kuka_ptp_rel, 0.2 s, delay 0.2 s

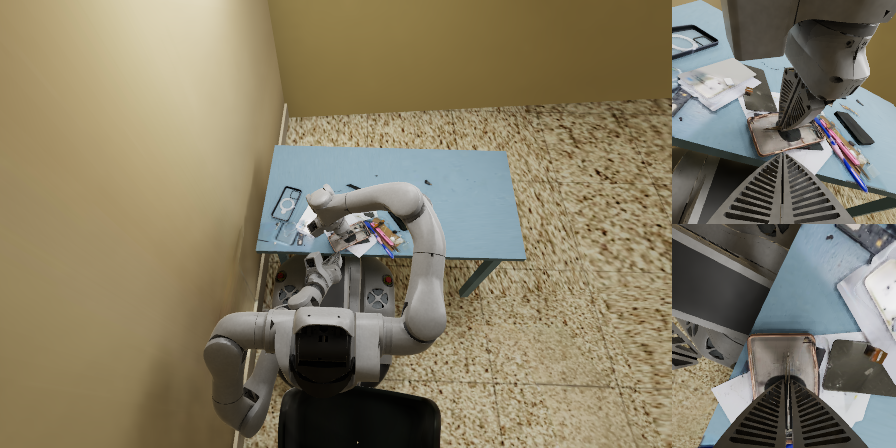R joints 22 -7 -122 -99 34 -55 56, 474 -39 28, 12 -23 -97, 88 47 0, 4. L joints 125 5 30 -155 -35 47 42, 373 -16 66, 77 -28 -57, 2 -89 45, 0. Camera -196 -41 1354, 48 3 -88, 4 -100 -1

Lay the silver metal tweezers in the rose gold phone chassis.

R: PTP_REL {A1 -0.03, A2 -0.01, A3 0.00, A4 0.07, A5 0.04, A6 -0.19, A7 0.05}
R: GRIP(2.7)
